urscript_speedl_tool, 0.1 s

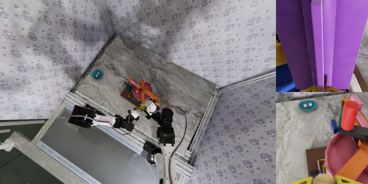R 37 679 75, -65 40 65, 71 0 71, 15. L 19 837 63, 68 25 69, 72 0 -70, 3. Camera 942, 0 97 23, 100 0 0

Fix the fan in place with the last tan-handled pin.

speedl(in_tool([-0.023, 0.000, 0.010, 0.00, 0.00, 0.00]), a=5) # right
rq_move(255) # right
speedl(in_tool([0.000, 0.000, 0.000, 0.00, 0.00, 0.00]), a=5) # left
rq_move(255) # left
